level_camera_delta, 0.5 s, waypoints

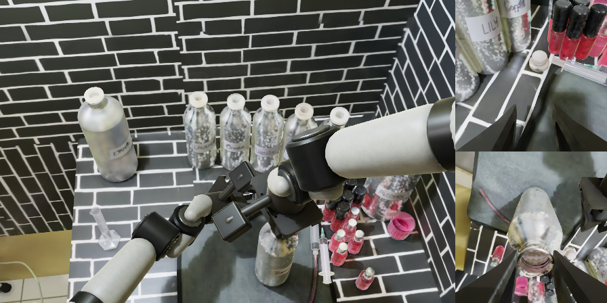R 83 695 330, 0 100 -1, -45 1 89, 33. L 65 843 453, 81 47 36, 41 -1 -91, 33. Camera 904, 0 83 56, 100 0 0

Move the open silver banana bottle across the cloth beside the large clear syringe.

R501508500500499500486 L557508522501514500499
